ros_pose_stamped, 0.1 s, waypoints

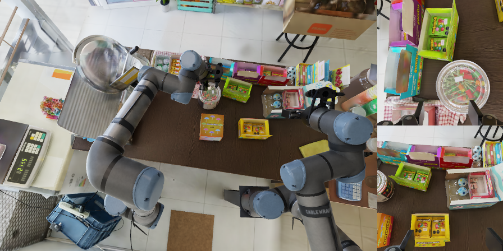R 366 -403 415, 47 0 -88, -2 -100 -1, 87. L 589 -71 252, 25 -28 -93, -95 13 -30, 59. Camera 74 0 1195, 28 2 -96, 2 -100 -2
right_pose: {position: {x: 0.3662, y: -0.4028, z: 0.4152}, orientation: {x: -0.969, y: 0.011, z: -0.245, w: 0.002}}
right_gripper: {position: 0.0872}
left_pose: {position: {x: 0.5892, y: -0.0711, z: 0.2516}, orientation: {x: -0.631, y: 0.751, z: -0.193, w: 0.004}}
left_gripper: {position: 0.0590}

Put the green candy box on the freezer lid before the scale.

left_pose: {position: {x: 0.5808, y: -0.1856, z: 0.1937}, orientation: {x: -0.576, y: 0.789, z: -0.212, w: 0.004}}
